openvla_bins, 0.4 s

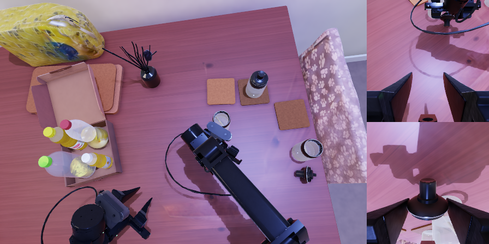R 129 75 808, 35 -8 93, -81 -53 25, 55. L -113 207 656, 54 -37 75, 78 55 -29, 46. Camera 851, -12 -25 -96

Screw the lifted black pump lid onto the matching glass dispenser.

131 136 108 144 102 143 40 167 126 129 145 165 117 129
